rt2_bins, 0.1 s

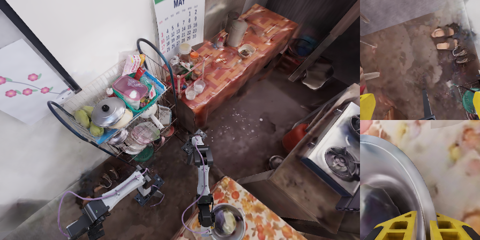R -423 125 -150, -64 28 -72, 67 67 -33, 9. L 43 500 110, 17 45 -88, 95 -31 2, 94. Camera -207 154 1080, 29 -31 -90, -74 -68 0

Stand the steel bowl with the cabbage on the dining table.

0 128 128 126 128 128 128 255 128 128 128 128 128 128 0
